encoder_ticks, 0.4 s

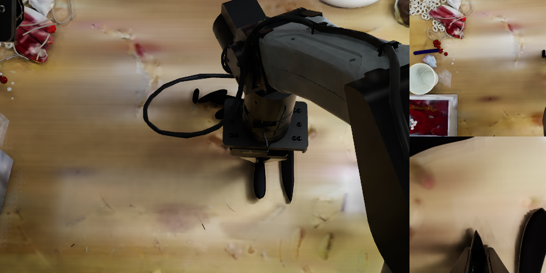R joints 23 105 62 -48 0 26, 276 -61 18, -3 -1 -100, -4 -100 1, 11. L joints 12 77 99 -84 5 12, 276 225 321, 49 1 -87, -1 -100 -2, 98. Camera -17 0 693, 43 2 -90, 2 -100 -1
2314,3240,2749,1497,2050,2340,11,2185,2921,3174,1096,2110,2185,98

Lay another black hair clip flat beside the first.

2314,3240,2749,1497,2050,2340,25,2185,2921,3174,1096,2110,2185,98
